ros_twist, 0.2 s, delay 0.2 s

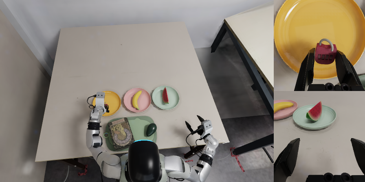R 270 -327 113, 90 39 -19, 40 -92 0, 82. L 403 219 61, 59 -11 -80, -16 -99 1, 31. Camera -84 40 1076, 51 -3 -86, -4 -100 1

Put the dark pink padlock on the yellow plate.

right_twist: {linear: {x: 0.003, y: -0.025, z: -0.001}, angular: {x: 0.01, y: 0.00, z: -0.04}}
right_gripper: {position: 0.082}
left_twist: {linear: {x: 0.031, y: 0.002, z: -0.053}, angular: {x: 0.00, y: 0.00, z: 0.00}}
left_gripper: {position: 0.000}
